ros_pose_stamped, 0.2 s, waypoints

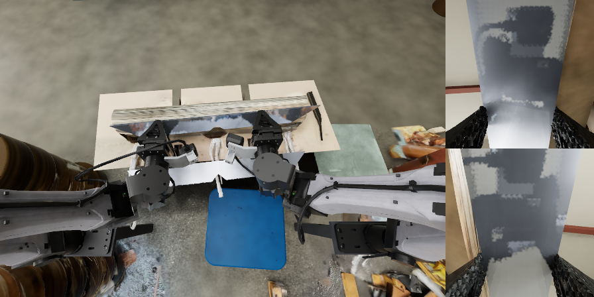R 296 -98 632, 99 5 -13, 13 3 99, 59. L 271 167 627, 99 5 -16, -15 -2 -99, 59. Camera 57 3 1065, 35 0 -94, -1 -100 0
right_pose: {position: {x: 0.2959, y: -0.0980, z: 0.6322}, orientation: {x: 0.512, y: 0.552, z: 0.473, w: 0.457}}
right_gripper: {position: 0.0591}
left_pose: {position: {x: 0.2713, y: 0.1668, z: 0.6269}, orientation: {x: -0.553, y: 0.521, z: -0.451, w: 0.468}}
left_gripper: {position: 0.0594}

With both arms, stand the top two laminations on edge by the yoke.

right_pose: {position: {x: 0.3024, y: -0.0921, z: 0.6507}, orientation: {x: 0.487, y: 0.542, z: 0.497, w: 0.472}}
right_gripper: {position: 0.0446}
left_pose: {position: {x: 0.2752, y: 0.1709, z: 0.6460}, orientation: {x: -0.540, y: 0.490, z: -0.464, w: 0.504}}
left_gripper: {position: 0.0449}
